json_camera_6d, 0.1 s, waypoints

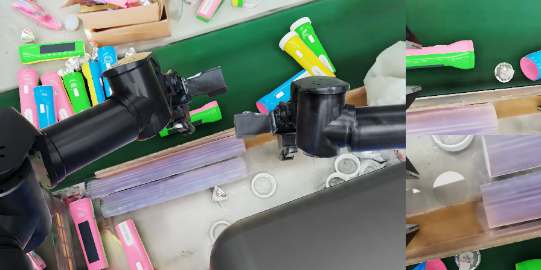R 190 19 926, 0 30 95, -7 -95 30, 57. L -41 -38 910, 24 23 94, 24 93 -29, 46. Camera 916, 0 -30 -95
{"right": {"position": [0.190, 0.019, 0.926], "rotation": [-0.998, 0.065, -0.016, -0.067, -0.952, 0.299], "gripper": 0.057}, "left": {"position": [-0.041, -0.038, 0.910], "rotation": [0.939, -0.300, -0.168, 0.245, 0.926, -0.287], "gripper": 0.046}}

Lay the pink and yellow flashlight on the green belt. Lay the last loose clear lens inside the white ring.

{"right": {"position": [0.187, 0.017, 0.923], "rotation": [-0.996, 0.088, -0.025, -0.092, -0.951, 0.296], "gripper": 0.056}, "left": {"position": [-0.046, -0.042, 0.898], "rotation": [0.942, -0.283, -0.180, 0.226, 0.932, -0.284], "gripper": 0.048}}
